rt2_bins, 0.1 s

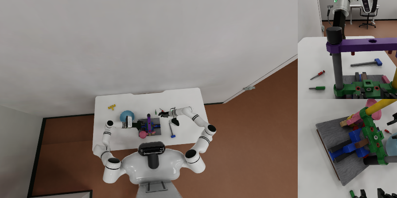R 376 -121 138, 14 58 -81, 35 73 58, 26. L 294 47 140, -1 -87 -50, -100 2 -1, 33. Camera 74 11 1396, 36 -2 -93, -10 -100 -1

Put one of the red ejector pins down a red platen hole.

0 131 127 128 121 120 138 140 128 128 128 128 128 128 104
